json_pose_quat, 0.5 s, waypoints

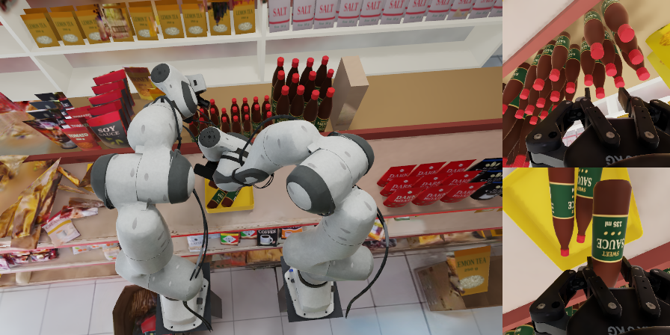R 443 61 136, 24 -4 -97, 47 88 8, 43. L 676 131 246, 36 -24 -90, 57 82 1, 46. Camera -161 -16 1234, 47 -3 -88, -8 -100 -1
{"right": {"position": [0.443, 0.061, 0.136], "rotation": [0.124, 0.245, 0.961, 0.010], "gripper": 0.043}, "left": {"position": [0.676, 0.131, 0.246], "rotation": [0.215, 0.291, 0.930, -0.063], "gripper": 0.046}}

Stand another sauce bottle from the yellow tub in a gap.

{"right": {"position": [0.458, 0.051, 0.189], "rotation": [0.196, -0.018, 0.974, 0.115], "gripper": 0.004}, "left": {"position": [0.632, 0.106, 0.314], "rotation": [0.212, 0.290, 0.931, -0.061], "gripper": 0.045}}
